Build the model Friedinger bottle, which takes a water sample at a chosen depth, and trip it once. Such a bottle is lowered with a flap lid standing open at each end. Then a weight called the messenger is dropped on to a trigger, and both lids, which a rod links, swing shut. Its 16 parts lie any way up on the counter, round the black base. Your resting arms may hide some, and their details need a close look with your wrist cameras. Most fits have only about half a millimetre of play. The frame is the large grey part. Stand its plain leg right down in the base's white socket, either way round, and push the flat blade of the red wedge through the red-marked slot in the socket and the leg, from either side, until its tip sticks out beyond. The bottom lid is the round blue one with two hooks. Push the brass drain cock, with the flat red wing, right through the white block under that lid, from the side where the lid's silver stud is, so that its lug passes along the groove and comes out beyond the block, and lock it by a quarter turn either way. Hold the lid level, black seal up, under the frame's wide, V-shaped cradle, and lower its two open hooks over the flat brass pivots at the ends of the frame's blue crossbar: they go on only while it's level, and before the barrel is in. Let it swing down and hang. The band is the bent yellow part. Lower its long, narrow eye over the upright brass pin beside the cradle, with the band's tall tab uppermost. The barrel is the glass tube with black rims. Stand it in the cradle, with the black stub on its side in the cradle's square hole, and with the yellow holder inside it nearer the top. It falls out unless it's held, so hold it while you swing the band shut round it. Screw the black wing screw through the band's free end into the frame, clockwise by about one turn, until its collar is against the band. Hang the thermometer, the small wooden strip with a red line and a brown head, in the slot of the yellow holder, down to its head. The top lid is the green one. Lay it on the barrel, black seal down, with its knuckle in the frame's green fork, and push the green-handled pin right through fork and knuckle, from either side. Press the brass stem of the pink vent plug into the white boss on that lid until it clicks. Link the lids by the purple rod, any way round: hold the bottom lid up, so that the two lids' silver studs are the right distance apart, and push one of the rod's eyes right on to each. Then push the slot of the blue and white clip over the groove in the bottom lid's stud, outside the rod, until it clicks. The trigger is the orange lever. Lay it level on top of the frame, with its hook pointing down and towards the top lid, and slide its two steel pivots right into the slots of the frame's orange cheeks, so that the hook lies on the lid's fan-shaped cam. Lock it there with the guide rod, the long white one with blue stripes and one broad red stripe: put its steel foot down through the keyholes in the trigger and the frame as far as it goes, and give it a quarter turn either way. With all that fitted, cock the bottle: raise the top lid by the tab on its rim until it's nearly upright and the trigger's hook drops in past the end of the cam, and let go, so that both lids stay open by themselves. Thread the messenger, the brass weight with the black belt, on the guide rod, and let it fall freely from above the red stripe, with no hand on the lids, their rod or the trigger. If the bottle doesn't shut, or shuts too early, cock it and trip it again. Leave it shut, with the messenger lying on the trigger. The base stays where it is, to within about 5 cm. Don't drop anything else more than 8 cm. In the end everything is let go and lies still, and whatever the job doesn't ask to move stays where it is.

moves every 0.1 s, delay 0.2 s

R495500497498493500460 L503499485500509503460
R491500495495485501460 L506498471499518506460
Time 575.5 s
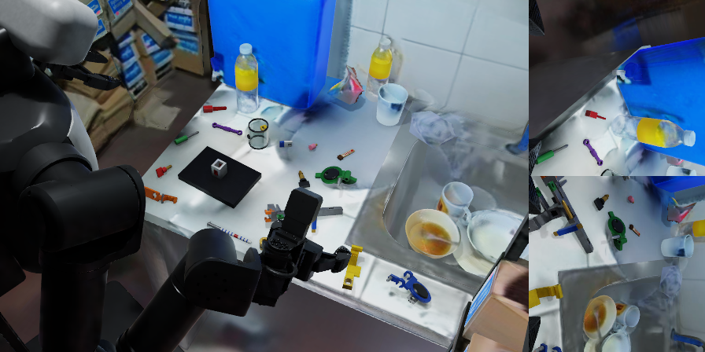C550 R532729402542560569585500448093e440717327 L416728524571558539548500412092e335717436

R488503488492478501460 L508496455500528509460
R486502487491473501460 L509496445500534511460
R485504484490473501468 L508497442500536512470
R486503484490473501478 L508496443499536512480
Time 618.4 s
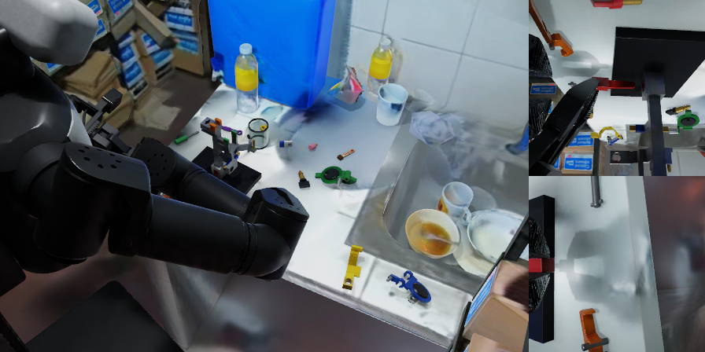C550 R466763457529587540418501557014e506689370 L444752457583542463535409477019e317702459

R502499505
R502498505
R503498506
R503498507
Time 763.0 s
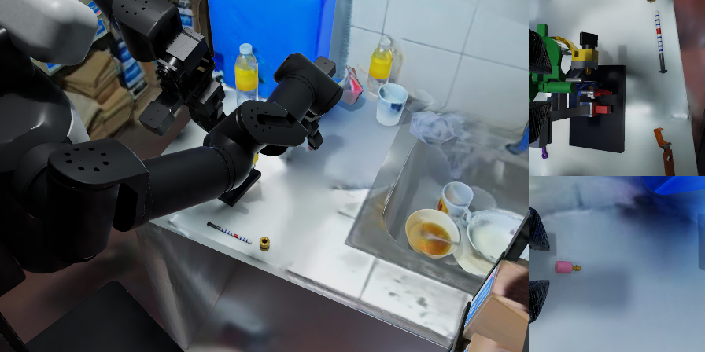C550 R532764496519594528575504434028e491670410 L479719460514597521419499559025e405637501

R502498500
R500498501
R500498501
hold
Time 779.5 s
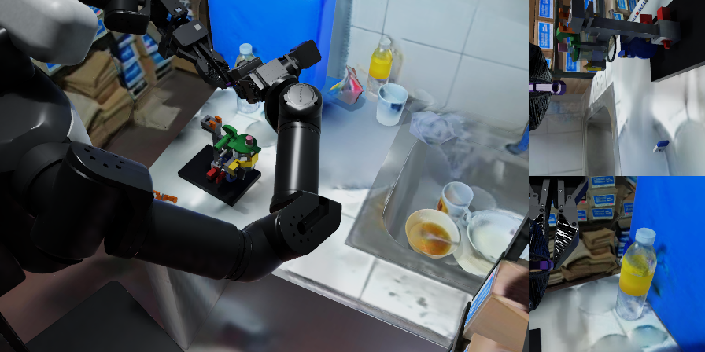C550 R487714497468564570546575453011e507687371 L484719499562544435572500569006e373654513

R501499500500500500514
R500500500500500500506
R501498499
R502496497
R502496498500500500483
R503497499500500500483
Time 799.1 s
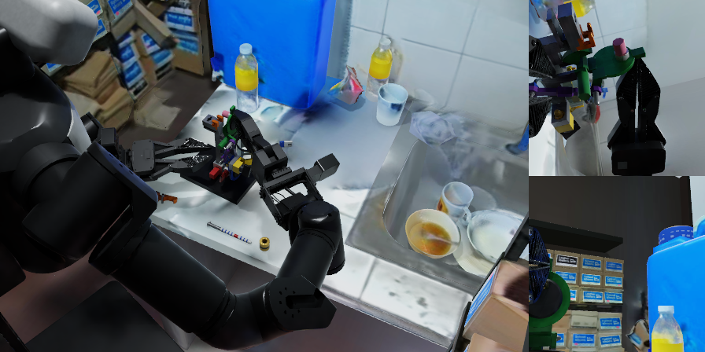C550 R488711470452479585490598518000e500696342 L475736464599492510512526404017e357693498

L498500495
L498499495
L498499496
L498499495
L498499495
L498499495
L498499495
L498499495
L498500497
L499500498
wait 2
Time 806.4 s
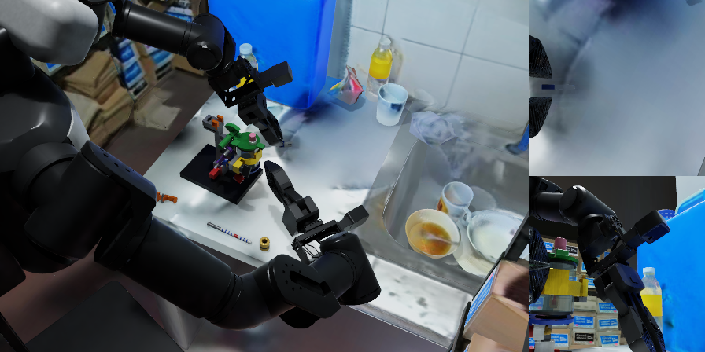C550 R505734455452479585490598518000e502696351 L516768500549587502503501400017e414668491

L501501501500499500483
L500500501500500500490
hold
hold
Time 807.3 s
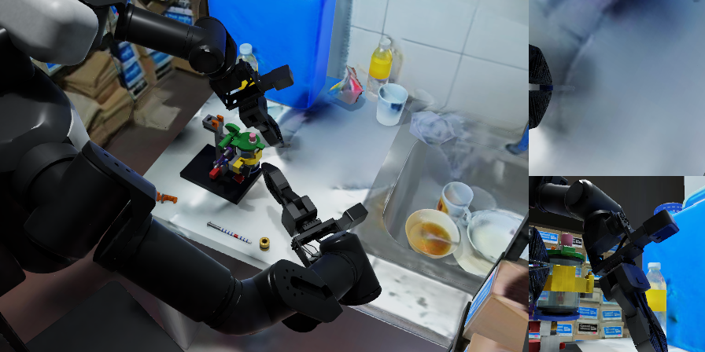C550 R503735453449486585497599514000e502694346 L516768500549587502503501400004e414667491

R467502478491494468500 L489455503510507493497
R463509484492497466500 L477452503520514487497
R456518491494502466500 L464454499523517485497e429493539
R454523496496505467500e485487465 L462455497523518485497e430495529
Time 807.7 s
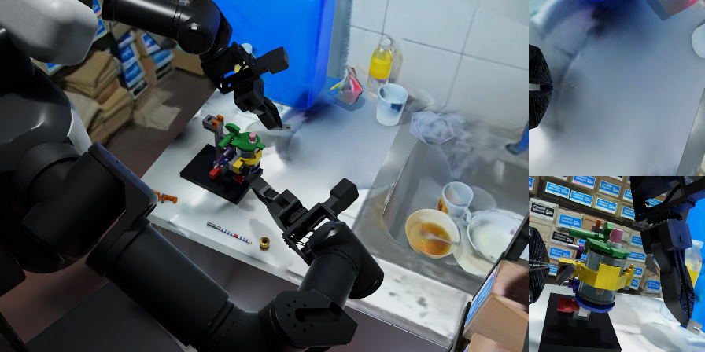C550 R491738444447529580546589498000e503682324 L512750502557582510494516401004e402660501

R449530502493506473500e484509483 L462455495522518485497
R453531510490508477500 L462455497523518485497
R456532518484508484500 L462459497524518486497
R458533523480508489500 L462463496525518486497
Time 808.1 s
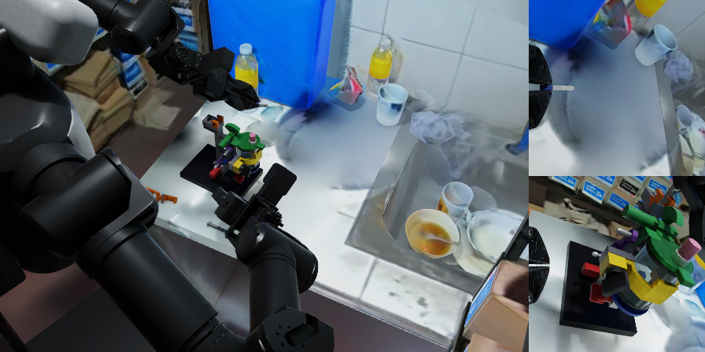C550 R476751445477558578580557481000e498683318 L498730502578560518478553418004e375656511

R472520524485506492500 L462470491526519486497e438501496
R480511519491503496500 L462478488527519487497e441505491
R493506510496502498500 L463488483529520488497
R497501505e494507505 L465494480530521489497
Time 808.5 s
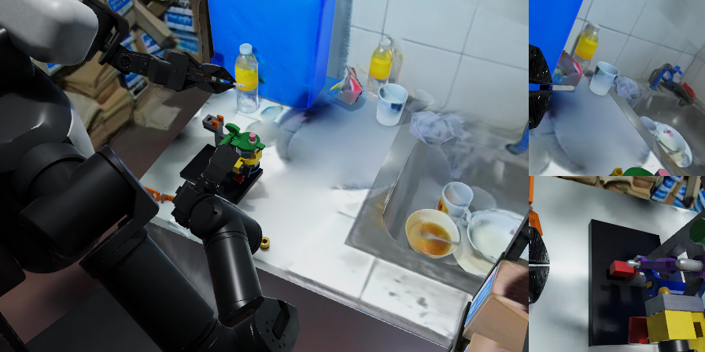C550 R464763452492577563583540461000e493699329 L485715499594533512475586455004e352654511

R502500502 L466497481531521488497
R502500501 L468496483531520487497
R502500501 L469497485532518486497
R502500501 L470494484532518484497
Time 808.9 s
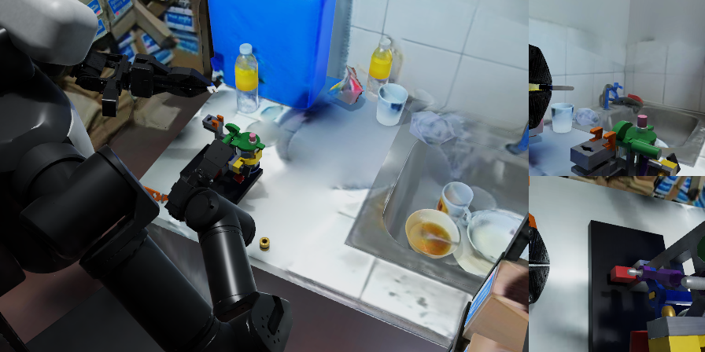C550 R463763453492577563583540461000e491702332 L473710489599514492486599501004e338655508

R502500501 L470495483531517483497e484506491
R502500501 L471493484532517481497e488507493
R502499501 L473494485531516480497
L475495485530515480497
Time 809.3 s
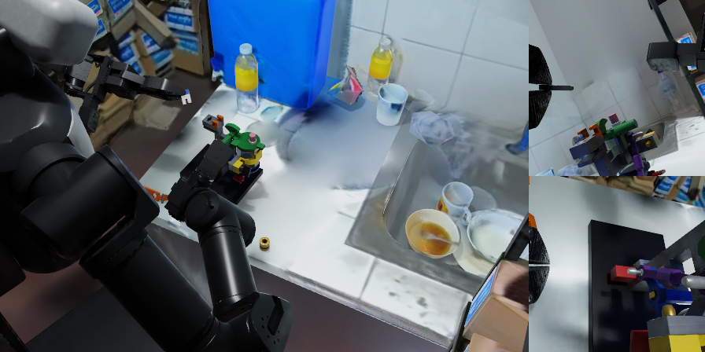C550 R463763453492578563583540461000e491702332 L459707478593496463524583551004e331657505

L485504485528513484497
L494513487526510488497
L508523489523507492497
L518533492521504496497
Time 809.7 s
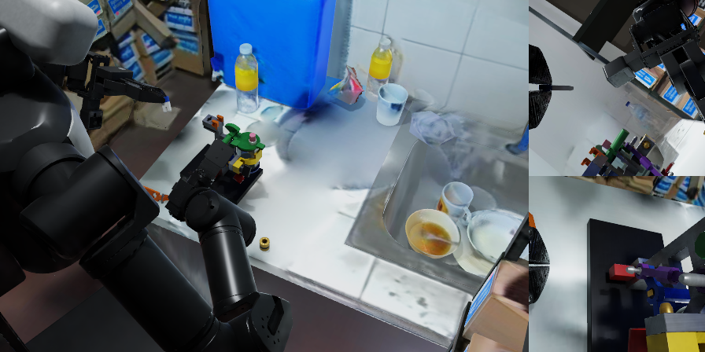C550 R463763453492578563583540461000e491702332 L451707472582494443553546571004e334659506

L527540493519502499497
L532544495518499501497e533519506
L534544494517499501497e533521504
L535542495517499500497
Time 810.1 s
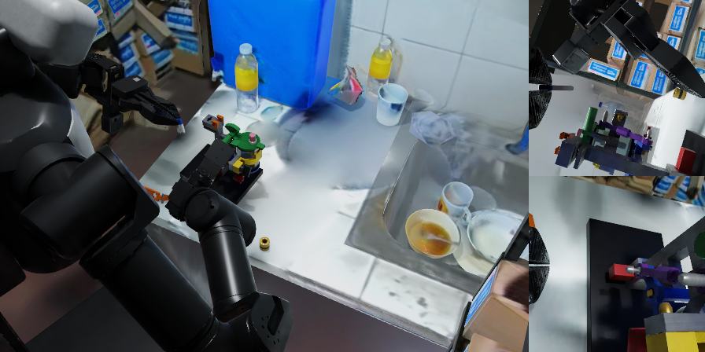C550 R463763453492578563583540461000e491702332 L459721469580508441556524579004e345663509

L529534496514500500497
L522526496510500500497
L514516499507499500497
L508509499504500500497
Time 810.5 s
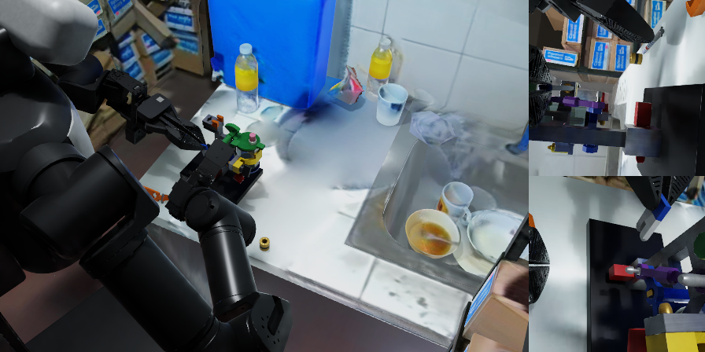C550 R463763453492577563583540461000e491702332 L473739467581522445555505583004e357670510

L505503501
L503500501
L502498501
L501499501
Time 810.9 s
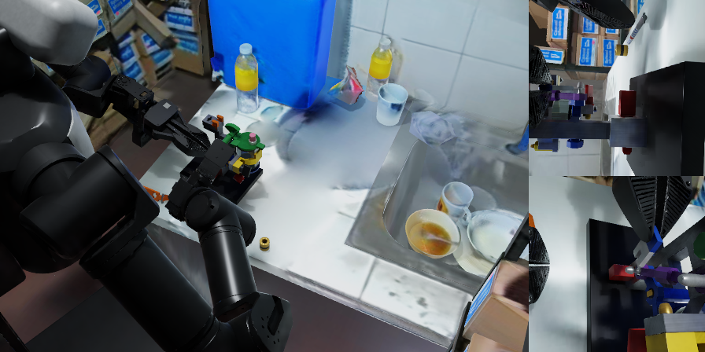C550 R463763453492577563583540461000e491702332 L474742466581524446555502583004e361671509

L501498501
L502498501
L502498501
L502498501
L502498501
L502498501
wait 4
L502500498501501503497
L505500496502501507497
L504498496502501504497
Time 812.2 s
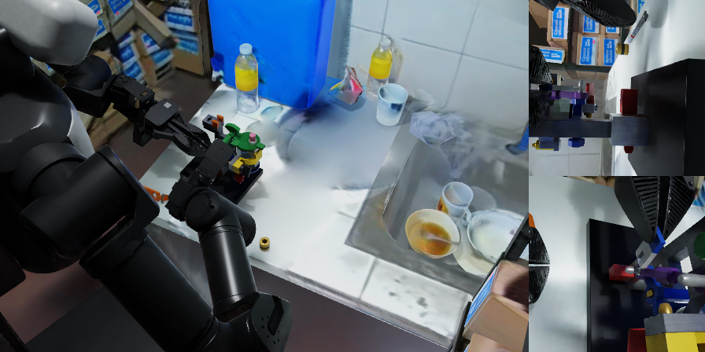C550 R463763453492577563583540461000e491702332 L475742466580525446555502583004e361671510

L501499498
L499504499
L499504499
L499505499
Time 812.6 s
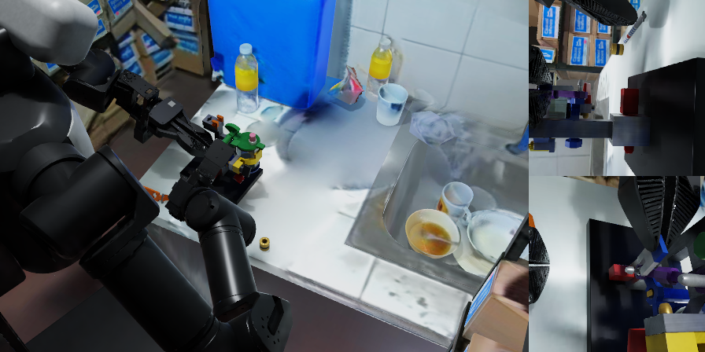C550 R463763453492577563583540461000e491702332 L476741466579530446556503583004e362668510

L499506499
L499506499
L499505498
L499504498
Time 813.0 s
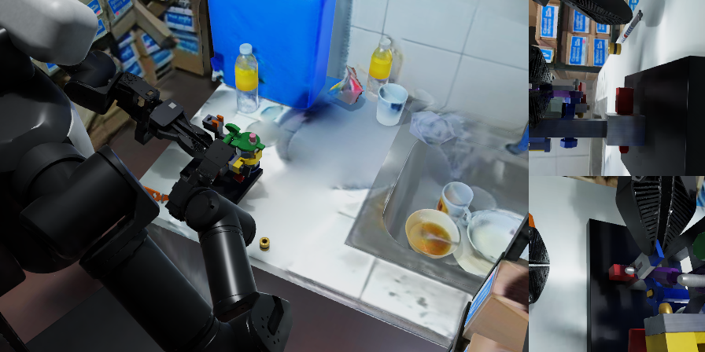C550 R463763453492577563583540461000e491702332 L477743466579530446556503583004e363669510

L499503499
L499503499
L499502499
hold
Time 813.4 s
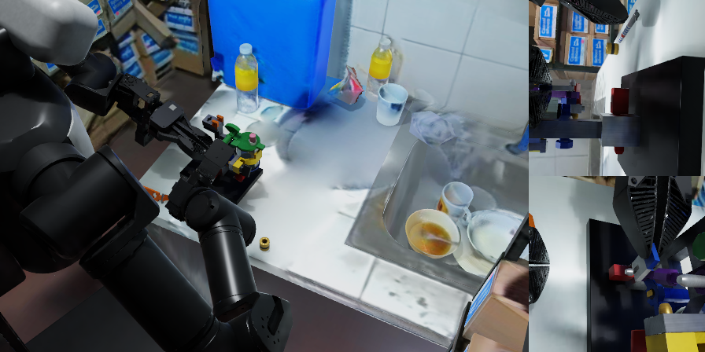C550 R463763453492577563583540461000e491702332 L477744465579530446556503583004e363670510

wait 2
L500502499499500499497
L500502499
L500504499499500498497
L501503500498499497497
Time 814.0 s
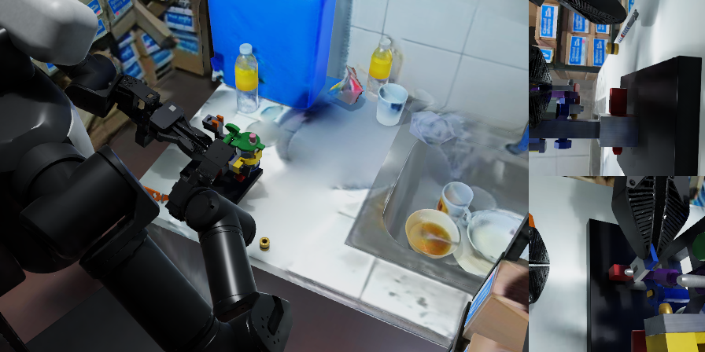C550 R463763453492577563583540461000e491702332 L476745465579529446555503583004e364671509

L501505499498499497497
L501505499498499496497
L500503500498499497497
L501503500
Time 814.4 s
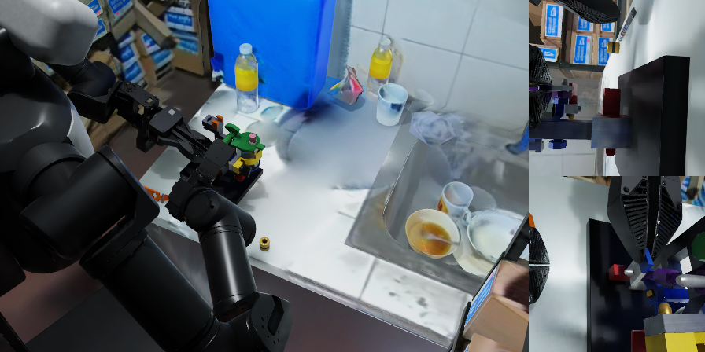C550 R463763453492577563583540461000e491702332 L477746465581523446555502584004e364674508

L501502500
L501502500
L500502500
L500502500
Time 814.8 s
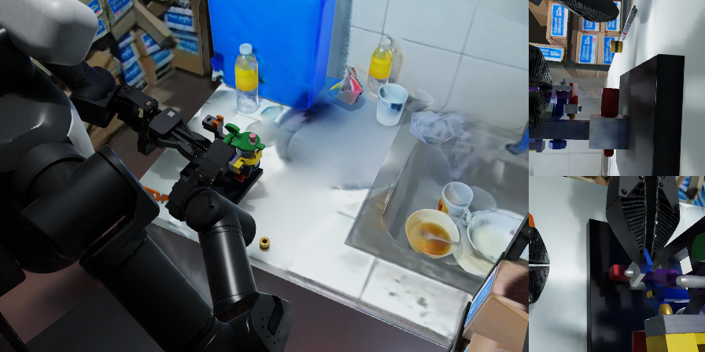C550 R463763453492577563583540461000e491702332 L477746465582521446554503584004e365676508

L500502500
L500502500
L500502500
L500502500
L500502500
L500502500
L500502500
L500502500
L500502500
L500501500500500500514
L500501500500500500514
L500500500500500500511
L500499500500500500505
L492497505
L485494510
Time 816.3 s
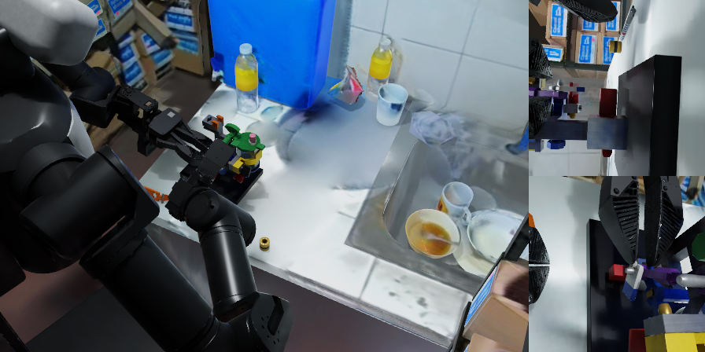C550 R463763453492577563583540461000e491702332 L477747465582521446554503584017e363676508

L477494516499497502500
L473493517497495504500
L476499511490485514500
L482504504484476522500
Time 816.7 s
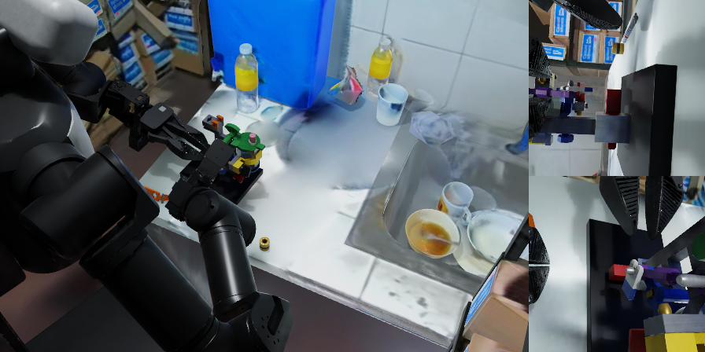C550 R463763453492577563583540461000e491702332 L469744470583523449551506586017e356672508

L482502494481474523500
L483501494481473523500
L483501494480474523500
L483501494478474523500
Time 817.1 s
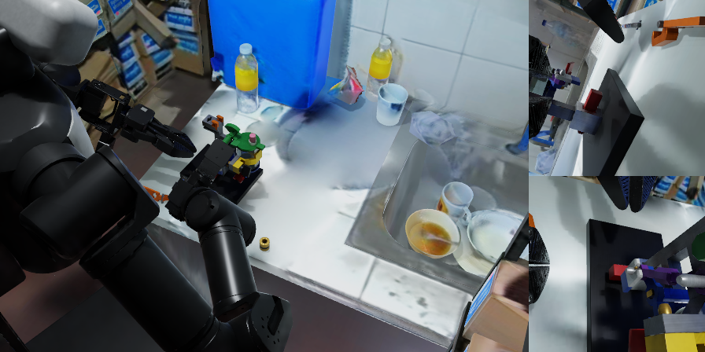C550 R463763453492577563583540461000e491702332 L462748473587544476506539592017e344665508

L484501495475474522500e485497495
L484501495473474520500e487499495
L483502496470474518500
L481504496467474517500
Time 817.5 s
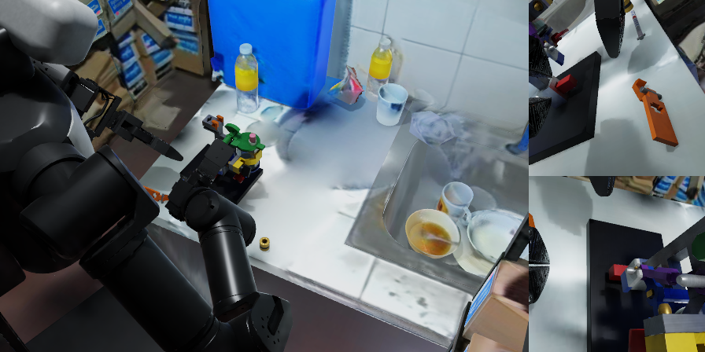C550 R463763453492577563583540461000e491702332 L455751472576564487461560570017e338662507

L481505499466475517500
L481505500465475516500
L482505502465476514500
L482506503464476513500
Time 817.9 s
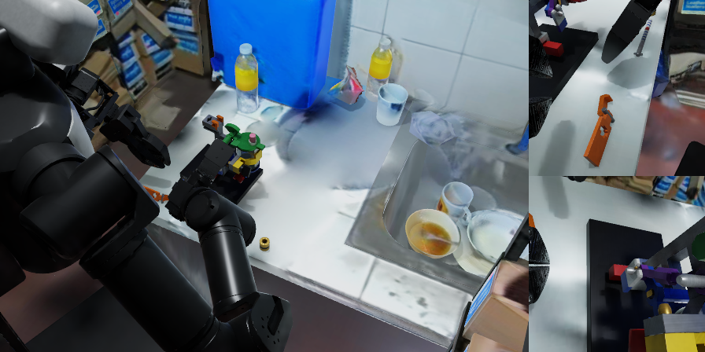C550 R463763453492577563583540461000e491702332 L445754469560576475423563505017e334661505

L480508504464476514500
L480508504463476514500
L478509503463476514500
L477512503464475514500e490509493
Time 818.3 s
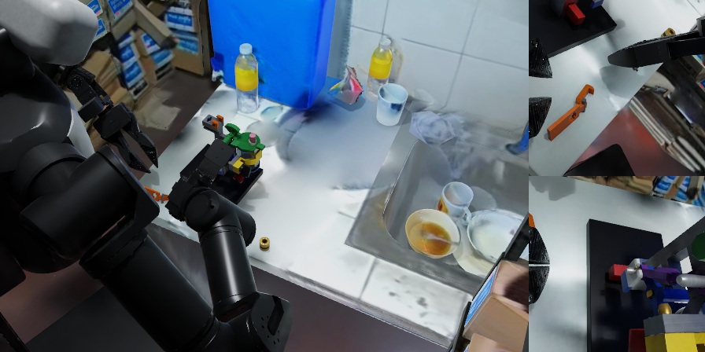C550 R463763453492577563583540461000e491702332 L437756468557568454420532448017e331661504

L475514500464474515500e490510492
L475512500463474516500
L480509500473481512500
L485508500483488508500
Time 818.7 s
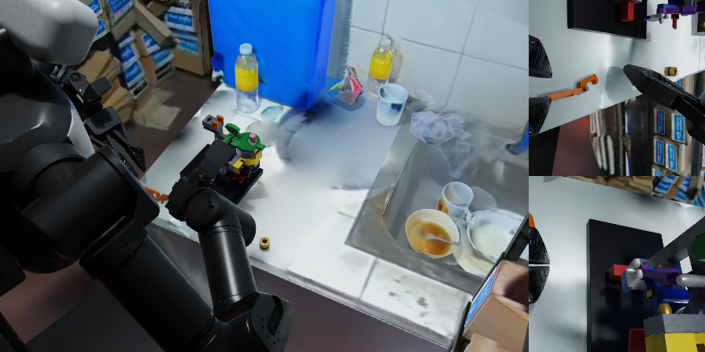C550 R463763453492577563583540461000e491702332 L429760468564552443446478419017e328664502

L493503499491494504500
L497503501
L499500500
hold
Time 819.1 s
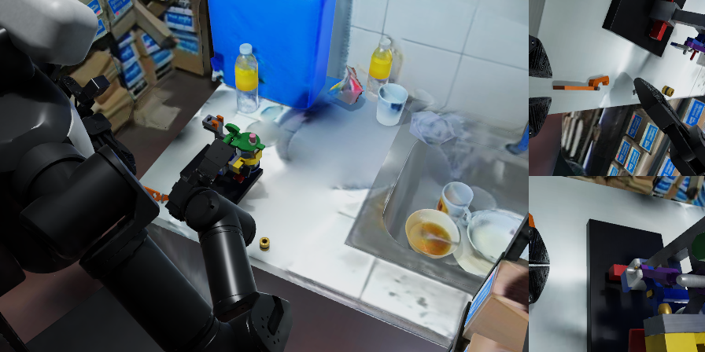C550 R463763453492577563583540461000e491702332 L425762468566548442457462418017e328665501

hold
L510508490500500499500
L521515481500500498500
L520514479
L514511485
L509508492
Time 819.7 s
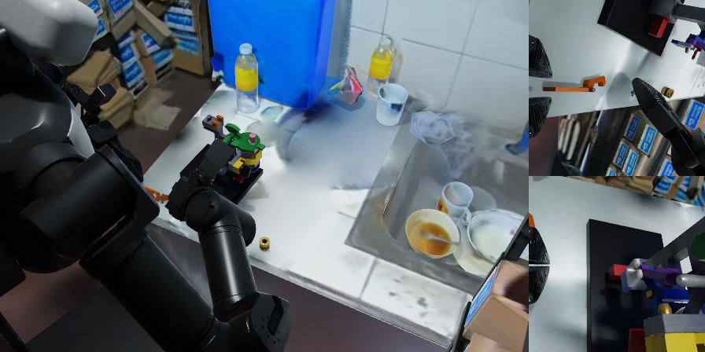C550 R463763453492577563583540461000e491702332 L430765464567547442456462418017e331668502

L505505495
L502502498500500500483
L501501499500500500483
L500501500500500500490
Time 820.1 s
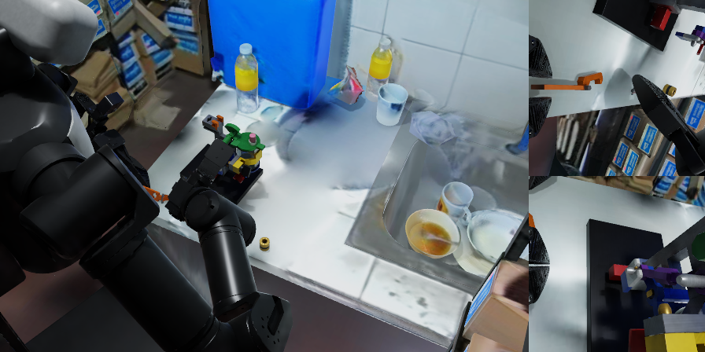C550 R463763453492577563583540461000e491702332 L434768460567547442456462419011e335672503

hold
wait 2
L499491500
L499482500
L502469502
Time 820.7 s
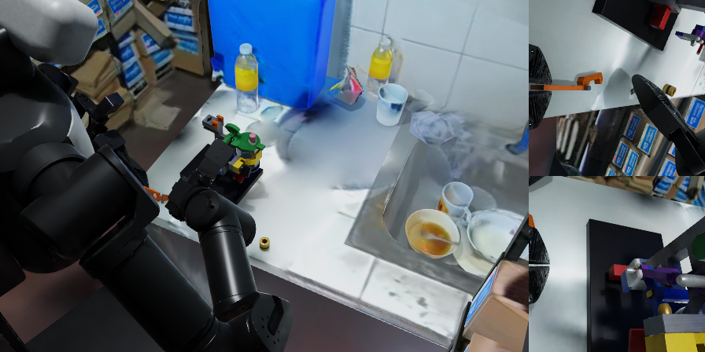C550 R463763453492577563583540461000e491702332 L434768460567547442456462419005e334671503

L504461503502500498496
L512452510514500491496
L519447515525500484496
R499492507503500500500 L522443516529500481496
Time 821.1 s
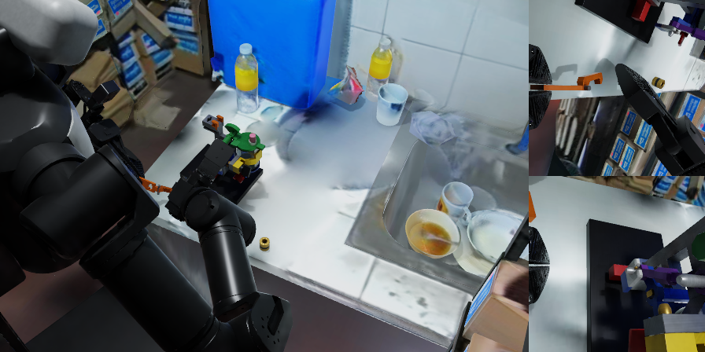C550 R463763453492577563583540461000e491702332 L434755461568549446454471416005e327663501

R498483513506500501500 L522445517531500481496
R497471520509500503500 L524450518533500480496
R497465524511500503500 L525455519535501478496
R497462527512500503500 L524463518536501478496
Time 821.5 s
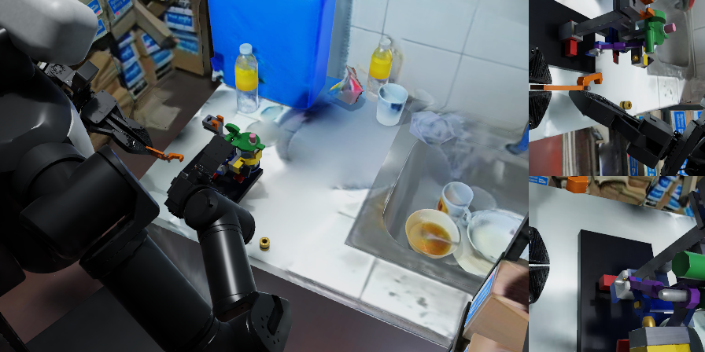C550 R462757458491573568582544464000e491702333 L443734469582548469453524415005e319656497

R497463526511500502500 L524469518536500478496
R499472520509500501500 L524477516536500478496
R499480514507500501500e494506503 L523485514536501479496
R500491506e494505501 L522498514535501480496
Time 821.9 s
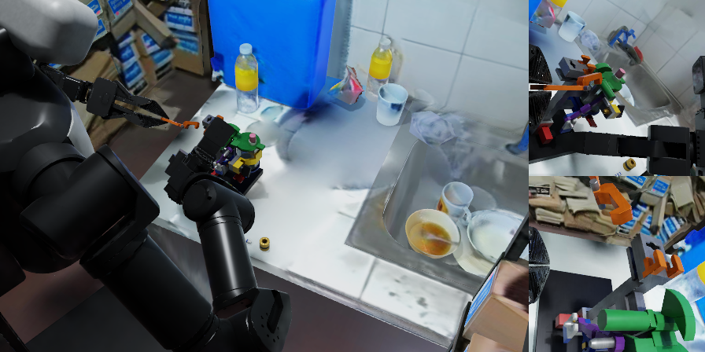C550 R461742468488561579581552472000e491703334 L454721478595528491471579445005e320657498

R499498501 L522507515535500480496
L516512510525500487496e521532504
L511510505516501492496e512526499
L507503507509500494496
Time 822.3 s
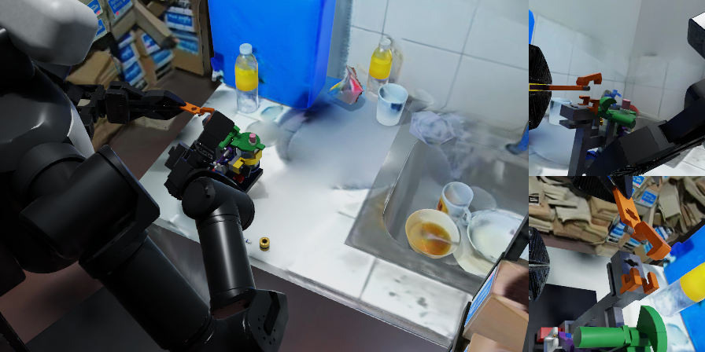C550 R461740469488559580580553473000e489704335 L462721483600504497496599490005e329666502

L505501505506500496496
L503499502503500498496
L502499501
hold
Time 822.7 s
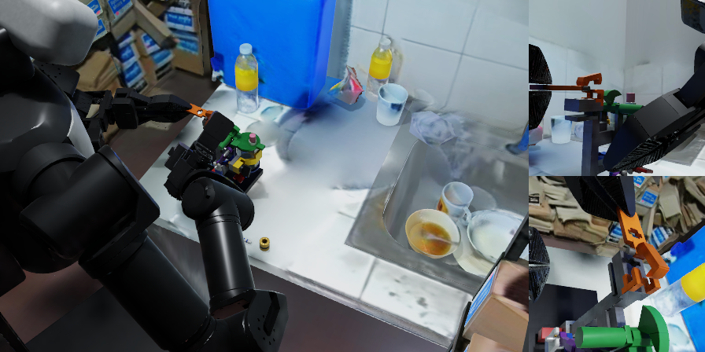C550 R461740469488559580580553473000e489704335 L464722485600498497502600499005e332671502

hold
L500498500
L500498500
L500498500
L501498501
L501498501
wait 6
L501502500
L503504500
L503505499
L502506499
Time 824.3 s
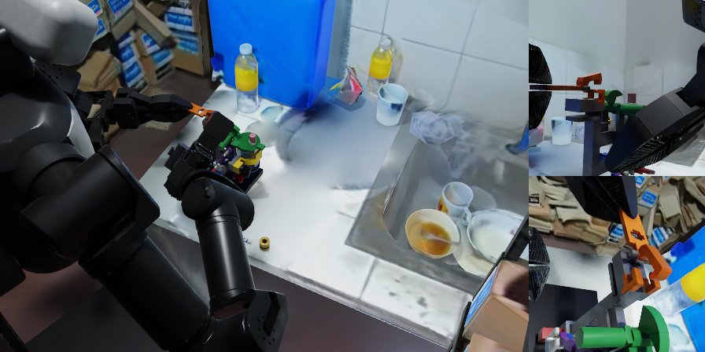C550 R461740469488559580580553473000e489704335 L464722485600498497502600499005e333672502

L501505498
L501504498
L502503497
L502502497
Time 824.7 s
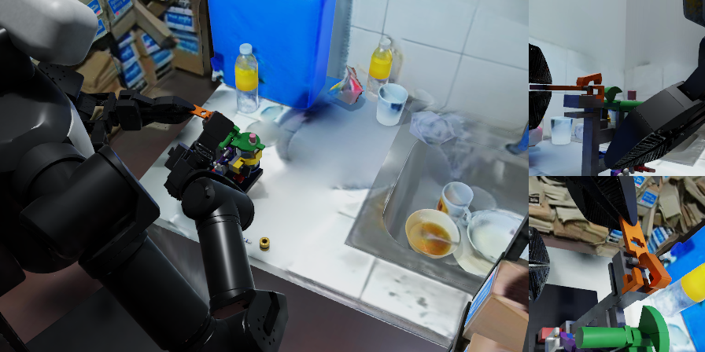C550 R461740469488559580580553473000e489704335 L466723485600497497503600500005e334673502

L502502497
L501502497
L501502497
L501502497
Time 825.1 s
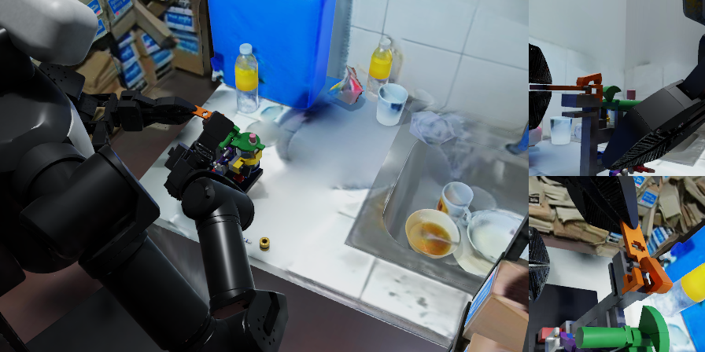C550 R461740469488559580580553473000e489704335 L466724485600497498503600500005e335674502

L500502497
L500502497
L500502497
L500502497
L500502497
L500502497
L500502497
L500502497
L500502497
L500502497
L500502497
L498502498
L495503499
L496503499
L498503500
L501502499
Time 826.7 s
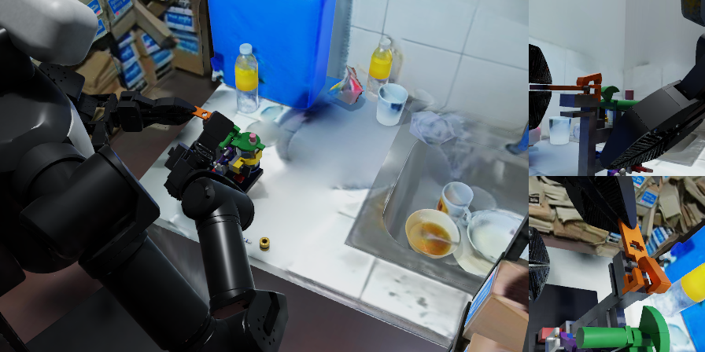C550 R461740469488559580580553473000e489704335 L466724484600497497503600499005e335674502

L502502498
L502502498
L501502498
hold
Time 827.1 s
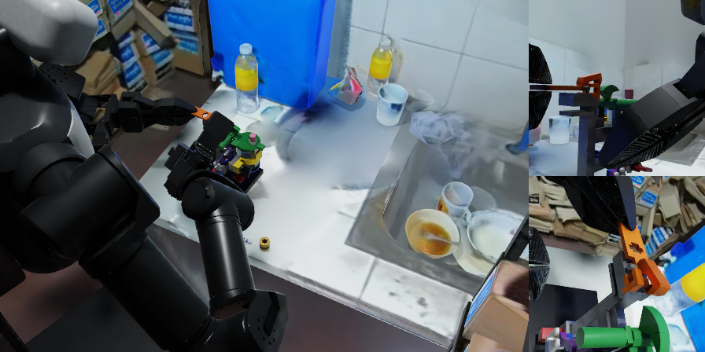C550 R461740469488559580580553473000e489704335 L467724484600497497502600499005e335674502

hold
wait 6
L501500499
L502500499
L503499498
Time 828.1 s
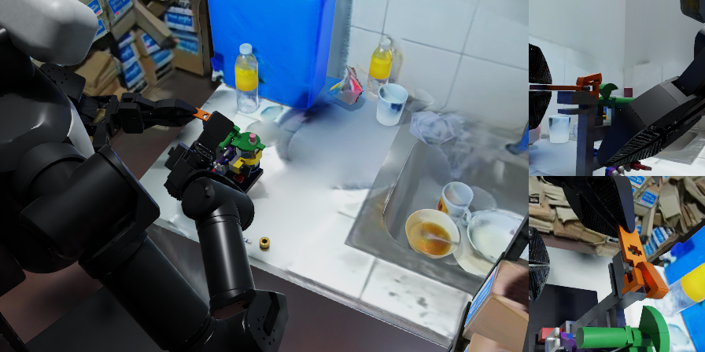C550 R461740469488559580580553473000e489704335 L467725483600498497502600499005e335674502

L504499498500499501496
L505500498
L504500498
L503500499
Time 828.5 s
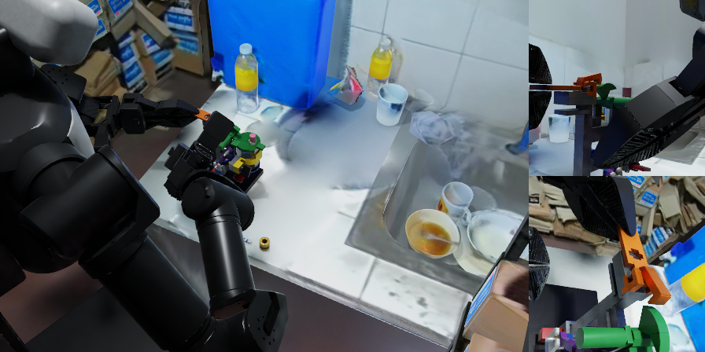C550 R461740469488559580580553473000e489704335 L468724483600499498501600500005e336675502

L502500500
hold
hold
hold
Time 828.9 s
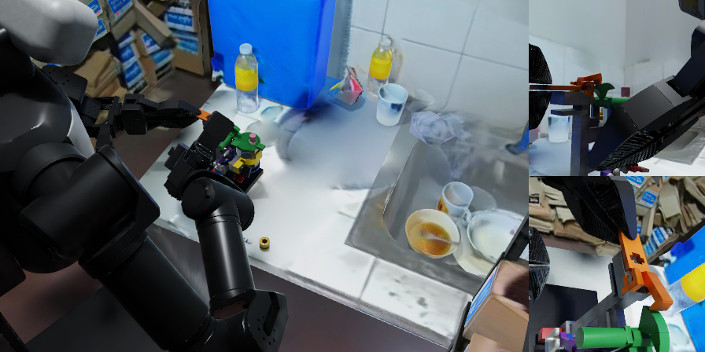C550 R461740469488559580580553473000e489704335 L469724482600499498501600500005e337675502

hold
L501500500500500500514
L501500500500500500513
L500499500500500499511
hold
R506503489500494498500 L493500501
R512506478501489496500 L486500501
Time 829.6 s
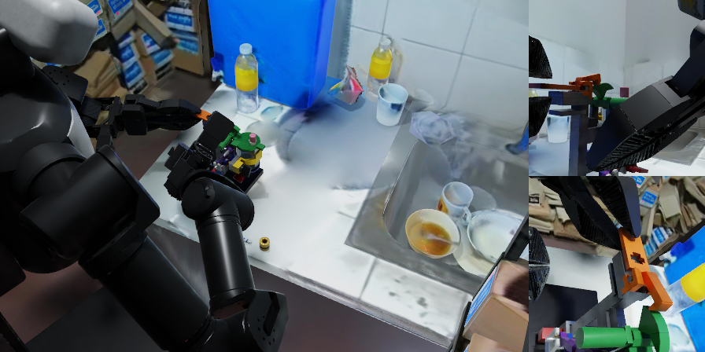C550 R461740469488559580580553473000e491702333 L469724482600498498502600499017e336675502

R524509465503484492500 L477501502
R525511457503479490500 L473502501
R529516453502477488524 L478502501
R530517455503475488524 L484502500
